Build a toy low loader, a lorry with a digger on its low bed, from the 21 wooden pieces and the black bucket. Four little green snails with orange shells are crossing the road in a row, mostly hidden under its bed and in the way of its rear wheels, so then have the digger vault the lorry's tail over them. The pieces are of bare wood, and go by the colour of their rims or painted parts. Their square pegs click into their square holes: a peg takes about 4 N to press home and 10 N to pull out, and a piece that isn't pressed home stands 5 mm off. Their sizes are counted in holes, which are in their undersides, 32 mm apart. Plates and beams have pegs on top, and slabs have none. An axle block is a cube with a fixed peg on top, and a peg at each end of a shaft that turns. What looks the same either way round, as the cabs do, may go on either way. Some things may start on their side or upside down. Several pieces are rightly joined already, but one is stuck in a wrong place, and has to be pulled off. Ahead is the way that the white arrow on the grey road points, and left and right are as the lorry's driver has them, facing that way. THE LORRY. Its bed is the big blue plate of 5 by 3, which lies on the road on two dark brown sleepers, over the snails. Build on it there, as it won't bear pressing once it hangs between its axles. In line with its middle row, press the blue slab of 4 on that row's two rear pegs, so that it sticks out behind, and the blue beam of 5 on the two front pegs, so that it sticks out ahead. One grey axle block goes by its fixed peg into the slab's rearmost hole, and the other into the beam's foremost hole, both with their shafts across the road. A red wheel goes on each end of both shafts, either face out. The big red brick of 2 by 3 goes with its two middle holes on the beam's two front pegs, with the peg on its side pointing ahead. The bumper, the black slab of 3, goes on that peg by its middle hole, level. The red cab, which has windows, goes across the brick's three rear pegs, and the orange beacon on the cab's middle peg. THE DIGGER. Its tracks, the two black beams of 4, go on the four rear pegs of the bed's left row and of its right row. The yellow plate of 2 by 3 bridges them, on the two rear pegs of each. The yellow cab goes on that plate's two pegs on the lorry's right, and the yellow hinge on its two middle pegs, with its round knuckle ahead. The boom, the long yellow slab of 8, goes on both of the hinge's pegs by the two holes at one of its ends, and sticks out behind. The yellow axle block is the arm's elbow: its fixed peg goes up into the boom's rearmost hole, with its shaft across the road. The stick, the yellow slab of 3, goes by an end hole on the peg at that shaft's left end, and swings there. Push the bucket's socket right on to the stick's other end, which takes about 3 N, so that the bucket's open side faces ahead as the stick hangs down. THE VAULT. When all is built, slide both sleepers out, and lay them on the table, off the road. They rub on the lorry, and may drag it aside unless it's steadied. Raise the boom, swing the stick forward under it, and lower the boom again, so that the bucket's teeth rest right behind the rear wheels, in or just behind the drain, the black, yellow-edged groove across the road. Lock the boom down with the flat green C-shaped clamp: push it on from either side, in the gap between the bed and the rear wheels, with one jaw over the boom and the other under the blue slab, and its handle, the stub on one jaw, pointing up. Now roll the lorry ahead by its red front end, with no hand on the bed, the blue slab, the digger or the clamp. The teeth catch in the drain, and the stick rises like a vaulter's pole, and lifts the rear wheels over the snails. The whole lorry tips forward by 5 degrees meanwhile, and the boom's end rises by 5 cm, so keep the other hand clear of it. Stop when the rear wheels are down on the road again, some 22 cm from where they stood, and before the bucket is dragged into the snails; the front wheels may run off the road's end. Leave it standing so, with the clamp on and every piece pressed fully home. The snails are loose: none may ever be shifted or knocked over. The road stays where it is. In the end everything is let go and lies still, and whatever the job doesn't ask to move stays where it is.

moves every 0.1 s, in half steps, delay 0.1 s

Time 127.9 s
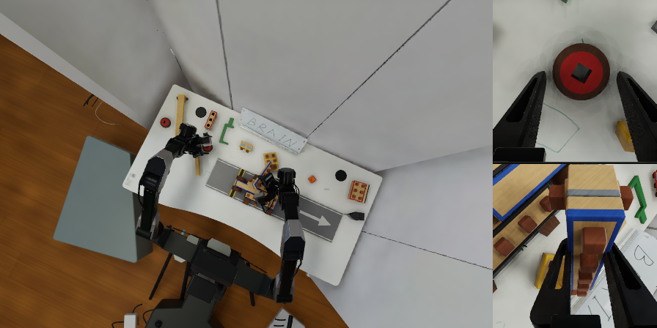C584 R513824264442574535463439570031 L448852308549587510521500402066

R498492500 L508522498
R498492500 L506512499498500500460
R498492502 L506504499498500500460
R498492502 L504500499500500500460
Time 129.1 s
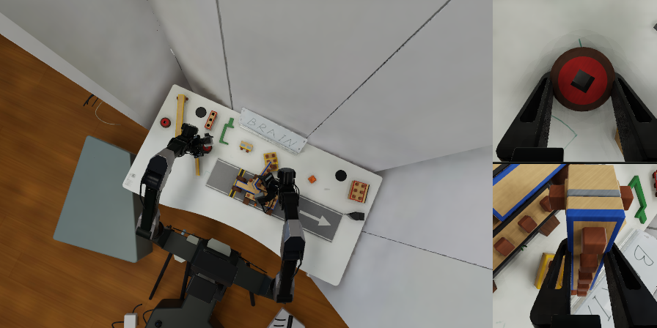C584 R513824264442574535463439570031 L448851307548588508521497402051

R498492502 L507472505
R498492502 L504488501
R498492502 L504494499
R496492503 L504494499
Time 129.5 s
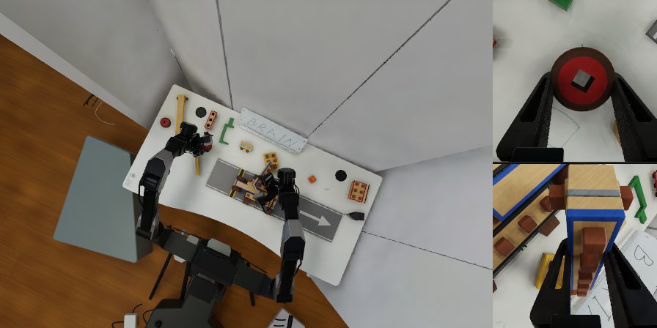C584 R513824264442574534463439570031 L449848307548587509520499402051

R496492501 L504496499
R498492500 L504496499
R498492502 L504496499
R498490502 L504494499
R498490502 L504496499
R498492502 L504496499
R498492502 L504496499
R498492502 L504496499
R498492502 L504496499
R498492502 L504496499
R498490502 L502496500
R498492502 L502496502
R498492502
R498492502
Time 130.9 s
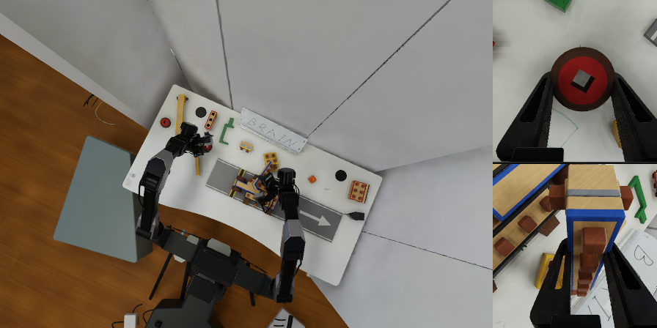C584 R513824264442574535463439570031 L449848307548587509520499402051

R498494500
R498494500
R474490513512494508490 L507474493499500496490
R450488526520490516490 L515450483497498495490
R443492530522488518490 L527434472494496493490
R448496527522488516490 L534430465494496491490
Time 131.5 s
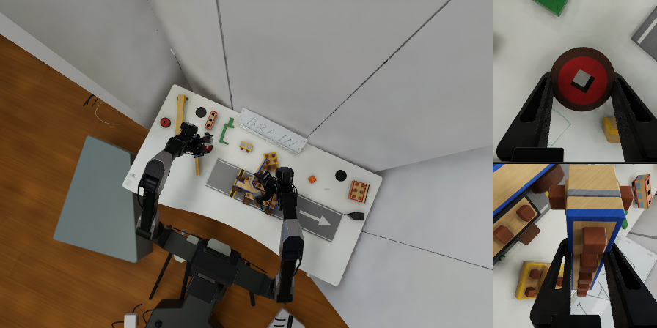C584 R506821269435565539465428560031 L451842304550587507523495403051

R459502521517490513490 L532440467494498493490
R459500521515490513490 L532442465493498493490
R455498521517490515490 L533440461490496492490
R457496521517490513490 L531444463494496493490
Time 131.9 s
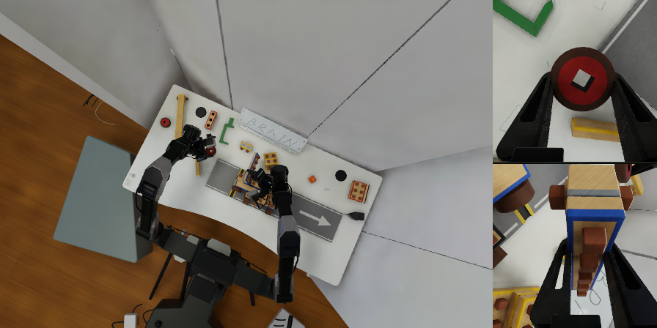C584 R498820273426553542469418548031 L457832297553585503526487404051

R455498521517490513490 L532440465494496493490
R454496526519490514490 L533440461492496491490
R458496523519490514490 L531444463492498491490
R457498521517490515490 L533442463494498491490
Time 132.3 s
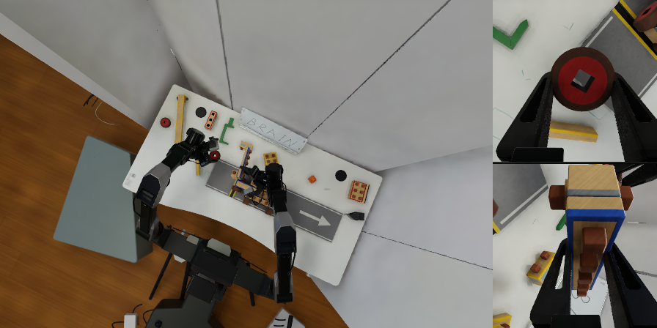C584 R490820277419541542474410536031 L463822290557582500529480406051

R458496523517490515490 L533440461492496491490
R461496520517492511490 L531444463493496493490
R476500513509496506490 L530446467494498493490
R491500504 L527452470494498493490
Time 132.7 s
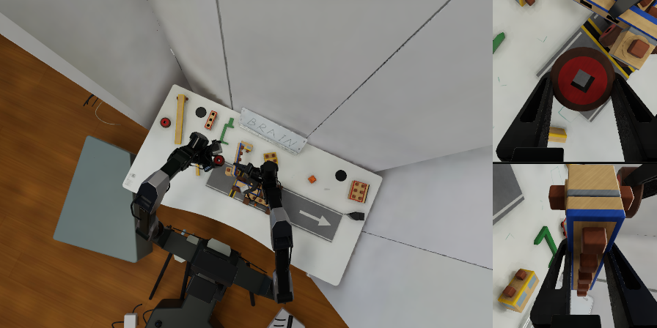C584 R484820281414531541479406527031 L469812284560580497531473409051

R498496502 L523458473494498493490
R498492500 L516470478
R498492500 L516484480497498496490
R498492500 L514496481
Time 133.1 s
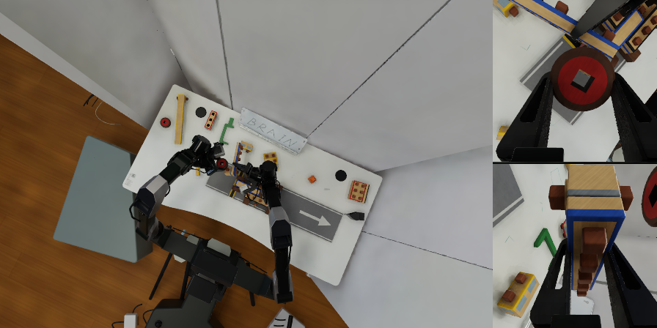C584 R484820281414531542479406527031 L473806279563578496532469411051

R498492500 L514500481
R498492500 L511502483498500498490
R498492500 L508502488
R498494500 L505508495
